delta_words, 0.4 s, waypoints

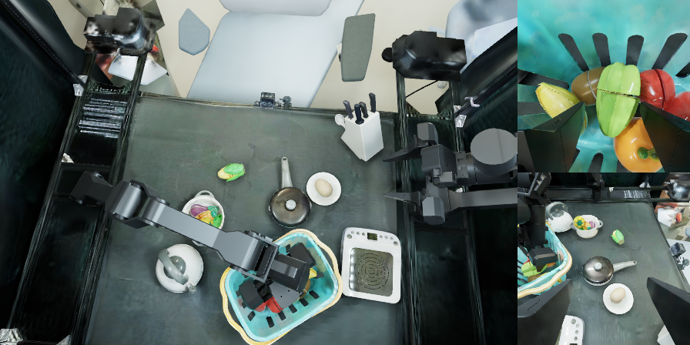R 266 627 193, -81 58 7, 9 -1 100, 69. L 69 857 -15, 38 88 -29, -81 16 -57, 54. Camera 928, 0 95 31, 100 0 0

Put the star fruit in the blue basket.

R right 1 away 1 ccw 1 close 1 L left 1 up 95 away 1 tipnear 4 tipright 9 open 1
